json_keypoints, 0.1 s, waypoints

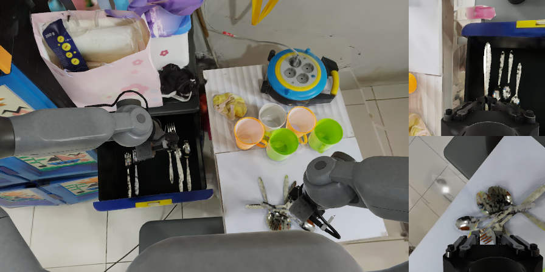R 212 -289 67, -6 -8 -100, 72 69 -10, 24. L 431 51 27, 8 -31 -95, -10 94 -32, 7. Camera 102 -17 976, 36 -2 -93, -6 -100 0
{"right": {"points": [218.4, -278.8, 186.3, 195.9, -303.9, 69.0, 227.5, -273.5, 64.7]}, "left": {"points": [421.5, 87.7, 140.6, 430.1, 63.4, 22.6, 432.8, 37.9, 31.2]}}

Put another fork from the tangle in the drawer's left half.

{"right": {"points": [219.8, -281.8, 186.3, 197.2, -306.5, 69.0, 229.0, -276.4, 64.8]}, "left": {"points": [424.7, 94.3, 137.8, 434.0, 66.6, 21.0, 436.3, 47.8, 27.4]}}
